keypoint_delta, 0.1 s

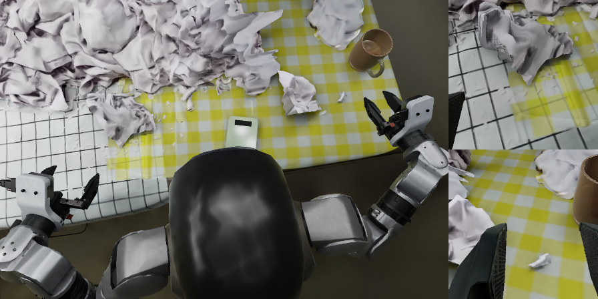R 329 607 234, -33 31 89, 94 3 34, 41. L -289 570 68, 14 57 81, 99 -1 -17, 82. Camera 755, 0 98 20, 100 0 0

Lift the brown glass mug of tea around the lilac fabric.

R515509521521505509515504498
